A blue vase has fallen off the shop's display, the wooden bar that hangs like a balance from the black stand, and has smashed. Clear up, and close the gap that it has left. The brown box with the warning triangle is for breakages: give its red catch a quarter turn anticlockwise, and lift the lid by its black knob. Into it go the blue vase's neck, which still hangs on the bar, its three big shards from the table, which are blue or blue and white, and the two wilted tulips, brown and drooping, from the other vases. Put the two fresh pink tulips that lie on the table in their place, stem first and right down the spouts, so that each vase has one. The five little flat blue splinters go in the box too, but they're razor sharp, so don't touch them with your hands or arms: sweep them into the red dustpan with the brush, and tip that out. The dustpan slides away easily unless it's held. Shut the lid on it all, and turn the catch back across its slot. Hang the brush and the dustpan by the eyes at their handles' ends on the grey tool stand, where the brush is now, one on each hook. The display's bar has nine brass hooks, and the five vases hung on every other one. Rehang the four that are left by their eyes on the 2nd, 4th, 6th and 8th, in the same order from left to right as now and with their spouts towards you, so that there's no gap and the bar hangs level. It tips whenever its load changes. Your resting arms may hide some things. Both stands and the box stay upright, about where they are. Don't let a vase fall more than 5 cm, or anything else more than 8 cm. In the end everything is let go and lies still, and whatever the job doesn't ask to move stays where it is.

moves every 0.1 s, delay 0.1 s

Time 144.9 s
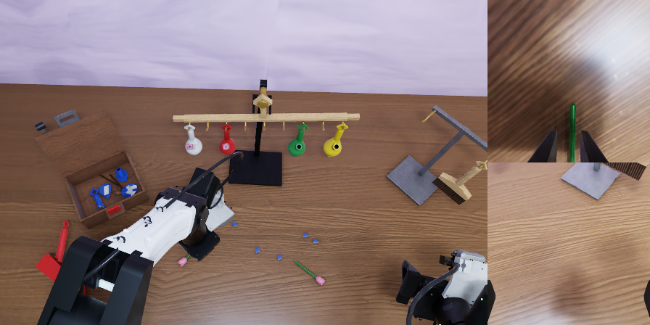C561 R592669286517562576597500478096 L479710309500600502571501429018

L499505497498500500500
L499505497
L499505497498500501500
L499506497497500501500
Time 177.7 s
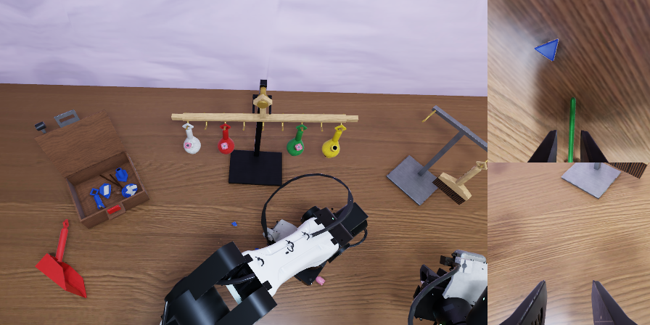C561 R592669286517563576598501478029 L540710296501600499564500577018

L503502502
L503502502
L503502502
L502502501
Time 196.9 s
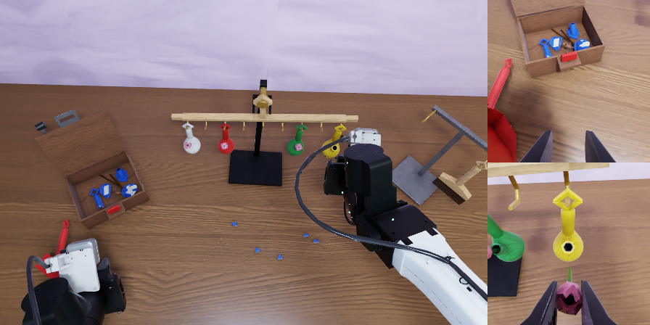C561 R557661341507557582600499492015 L439668291484562577598500520025

R500499503
R501498505
R500497507501500501490
R501496507
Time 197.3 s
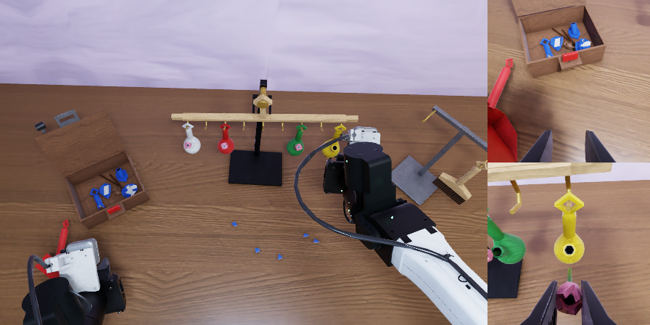C561 R556660343507557582600499492015 L439668291484562577598501520025

R501496508
R501496509501501501490
R501496509
R501498508
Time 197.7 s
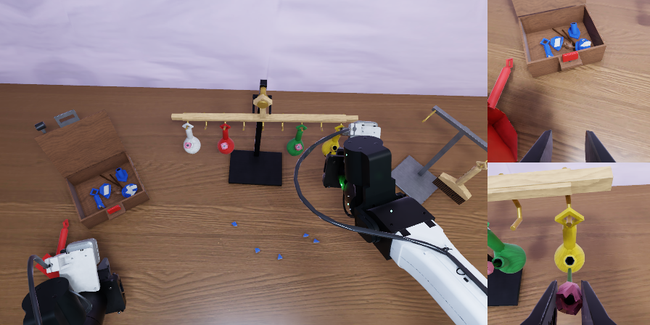C561 R556659345507556583600500491015 L439668291484562577598501520025

R502498505
R502499502
hold
hold
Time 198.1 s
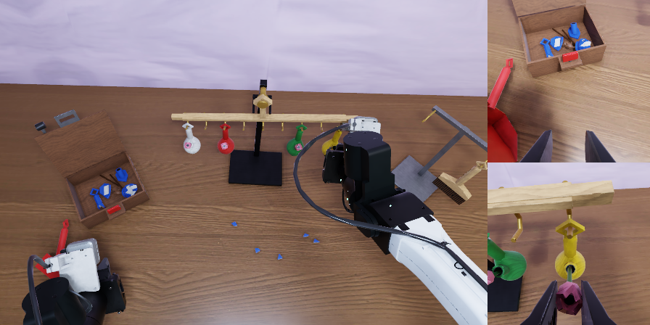C561 R557658347508555583600500491015 L439668291484562577598501520025

hold
hold
hold
hold
hold
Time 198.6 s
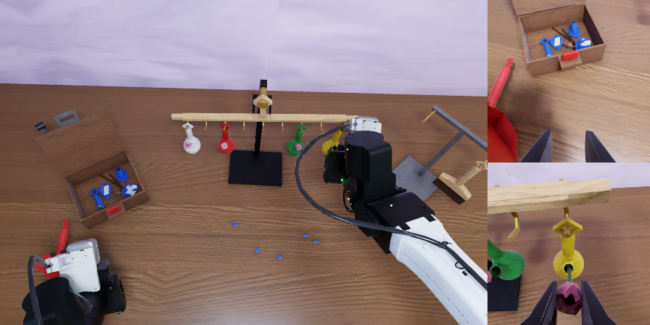C561 R557659346508556583600500491015 L439668290484562576598501520025

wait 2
R500500500
R501501500
R501503502
R500505503500500499490
R500507505499501499490
R499508506
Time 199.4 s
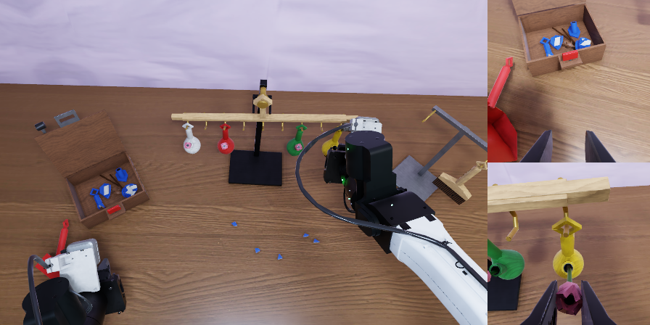C561 R557660347508557582600500491015 L439668290484562576598501520025

R500507506
R500505506500501499490
R500505507
R501505508500501499490
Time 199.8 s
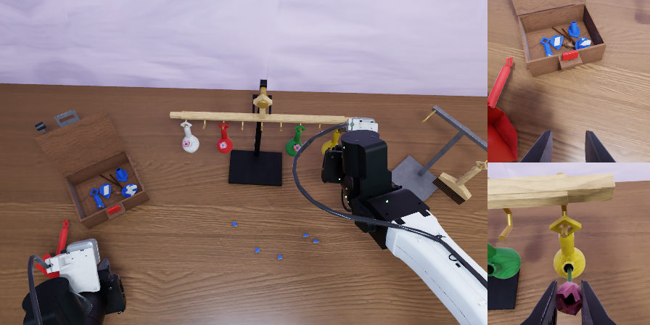C561 R557662348508558581600499491015 L439668290484562576598501520025

R501503506
R501500504
R500499503
R500499502
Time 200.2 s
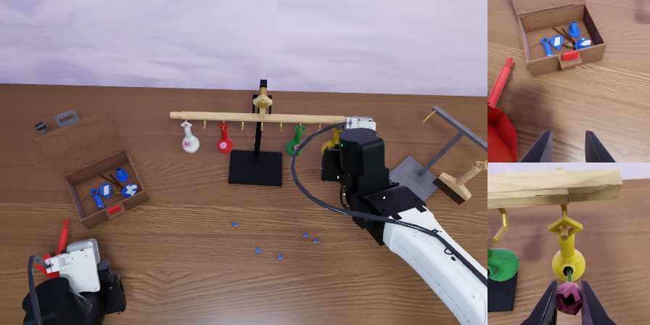C561 R557663349508559580600499490015 L439668290484562576598501520025

R501499502
R501499502
R501499502
hold
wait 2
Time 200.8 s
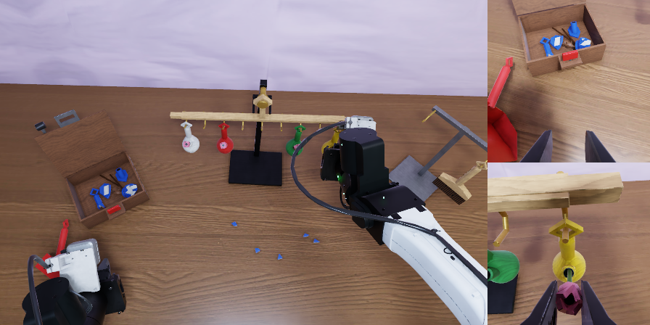C561 R557663349509558581599499490015 L439668290484562576598501520025

hold
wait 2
R500503502499500500490
R499507504498500499490
R499509506
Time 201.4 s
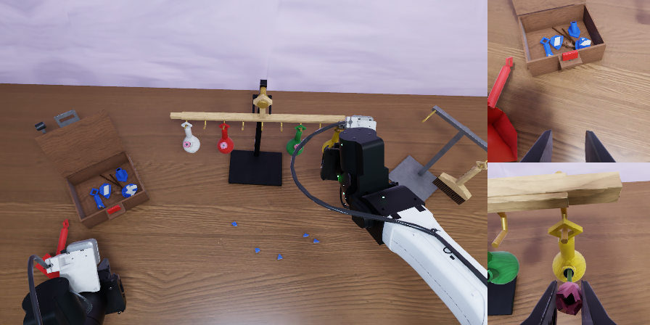C561 R557664350509558581599499490015 L439668290484562576598501520025

R500510506497500499490
R500509505
R500507506498500500490
R500505503
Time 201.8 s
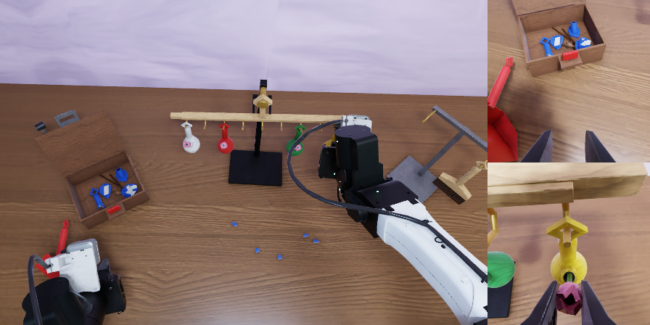C561 R557667352510560579599497489015 L439668290484562576598501520025

R500505503498500500490
R500506503
R500505503
R500507503498500499490
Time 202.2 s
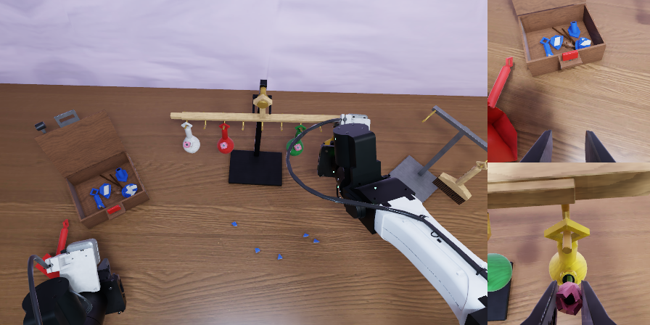C561 R557668353511561578599497489015 L439668290484562576598501520025

R500507503
R499505503
R500503501
hold
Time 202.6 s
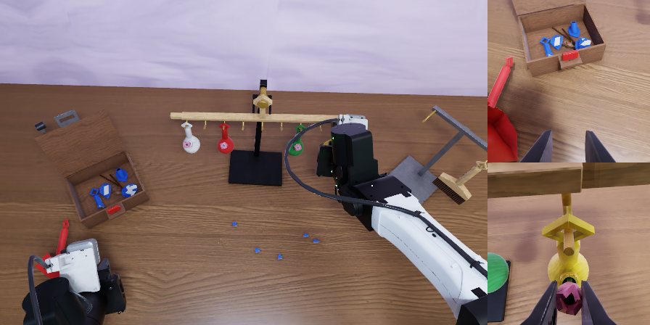C561 R557670354511562578599496489015 L439668290484562576598501520025

hold
hold
R500500501499500500515
R500500501499500500515
R500501500499500500513
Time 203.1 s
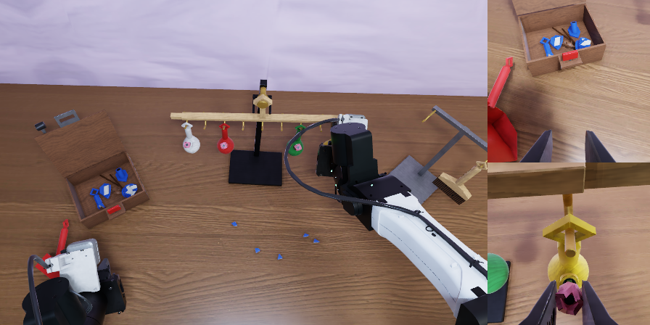C561 R557669355511561578599497489029 L439668290484562576598501520025

R501504498
R501505497
R501505497
R500504497
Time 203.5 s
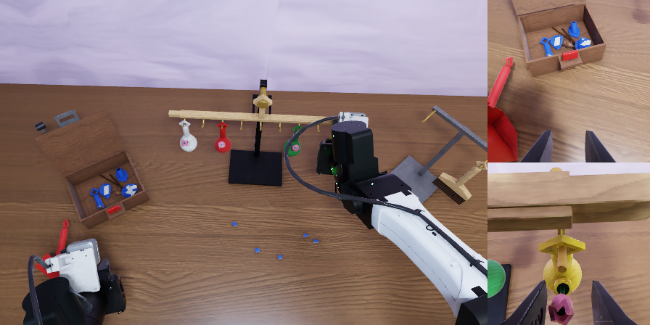C561 R557669355511561578599497488029 L439668290484562576598501520025

R500504497
R498499492
R495494487
R495488481
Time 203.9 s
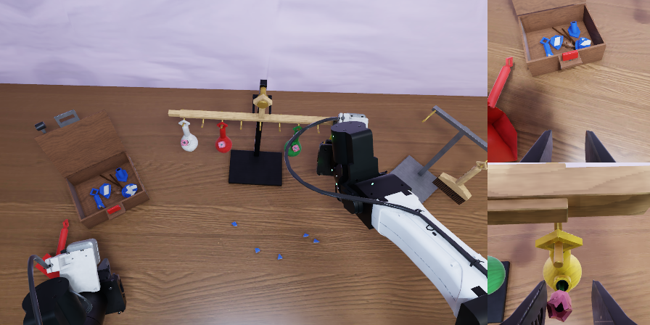C561 R558670354512563577599496488029 L439668290484562576598501520025

R496481476
R491470472504499501509
R488464471507499501509
R481465482513499501505
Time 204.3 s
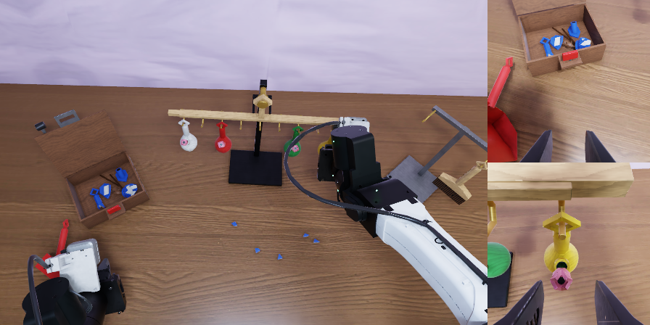C561 R555664348511562578599495490037 L439668290484562576598501520025

R477467494518499501500
R474470505522500501500
R474467512525500502500
R473467516528499502500
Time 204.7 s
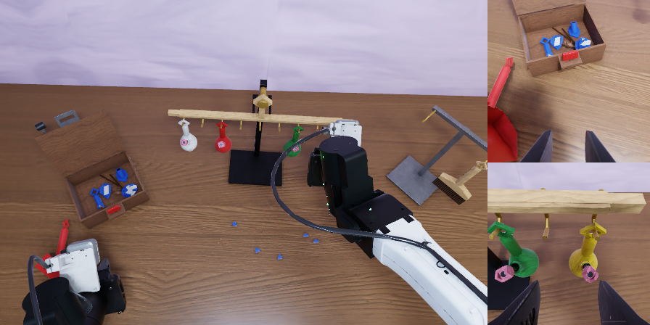C561 R548657347509549587600495492038 L439668290484562576598501520025

R472471518529499502500
R475491515525499501500
R479502512522499502500
R484504508519500502500
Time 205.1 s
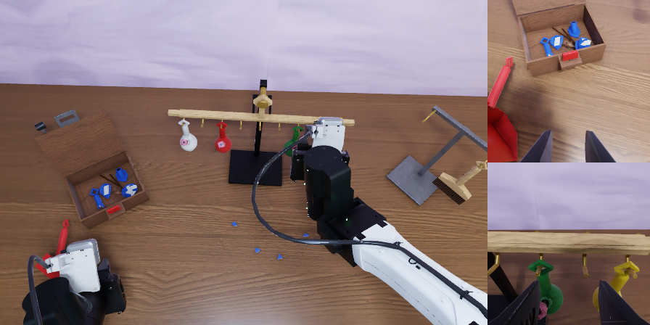C561 R540657352507531595600496494038 L439668290484562576598501520025

R488497506517500503500
R490492504515500504500
R492491502512499504500
R493495500510499503500
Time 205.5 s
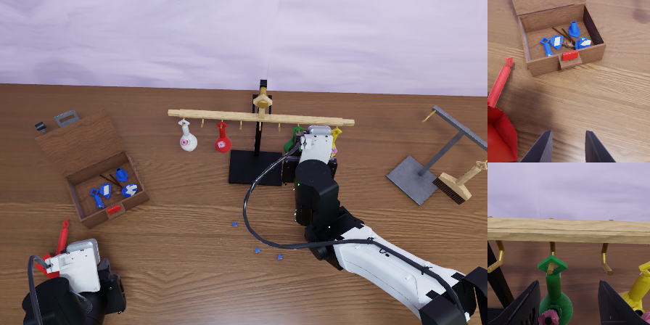C561 R538660354508520598600497493038 L439668290484562576598501520025

R493500499507499502500
R493503498506499502500
R493504498505499501500
R493504497505499501500
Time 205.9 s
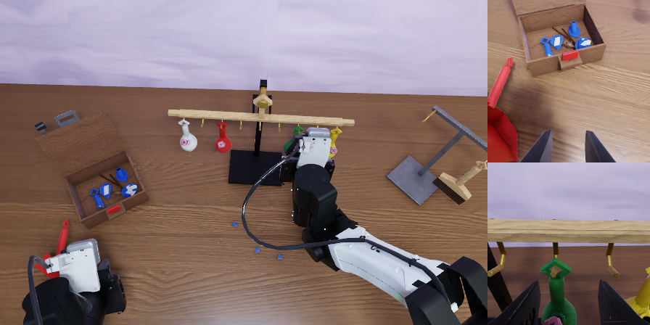C561 R538662355508516598600497493038 L439668290484562576598501520025

R494502497504499501500
R494499496504499502500
R495497496503499502500
R495497496503499501500
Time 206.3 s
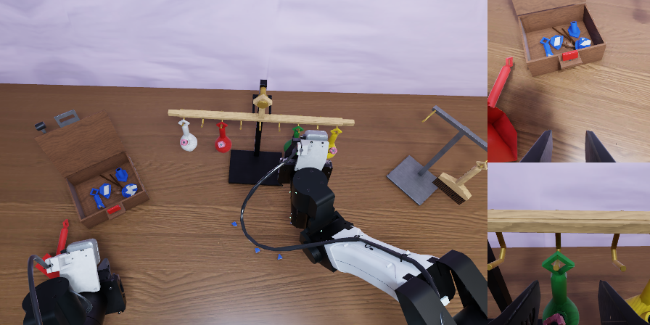C561 R537663355508514599600498493038 L439668290484562576598501520025

R495498496
R495499496
R496500497
R498500498
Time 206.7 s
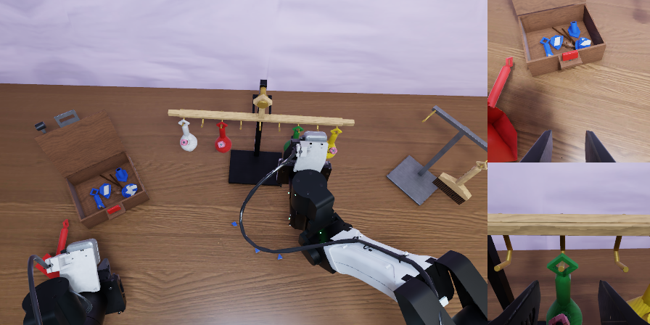C561 R536663354507513599600498493038 L439668290484562576598501520025

hold
hold
hold
hold
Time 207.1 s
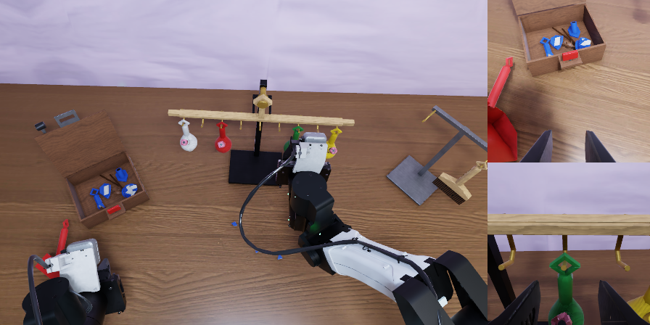C561 R536662354507512599600499493038 L439668290484562576598501520025

hold
R501503507
R502506514
R501506519
R499500522
R500491521503500502500
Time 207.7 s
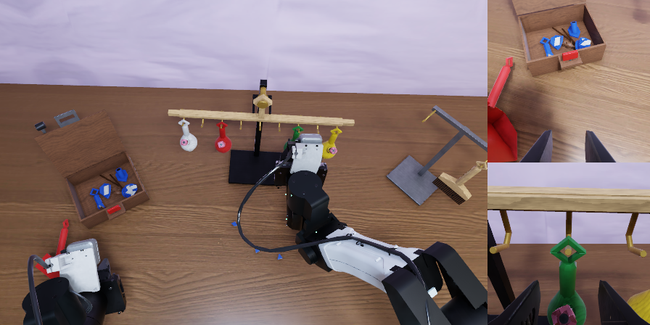C561 R535668357507515599600496493038 L439668290484562576598501520025

R500488519503500503500
R501489517503499502500
R501490517
R502492513
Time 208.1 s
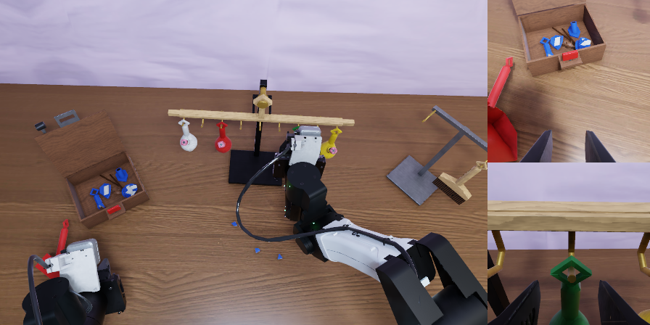C561 R535667361507514599600497493038 L439668290484562576598501520025

R501492510
R500492507
R500492507
R500492507
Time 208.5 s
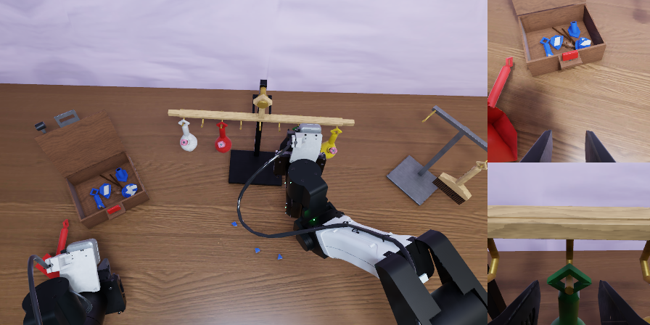C561 R535666362507513599600498494038 L439668290484562576598501520025

R501494506
R501498503500500501480
R501501501499500500480
R500502500499500500489
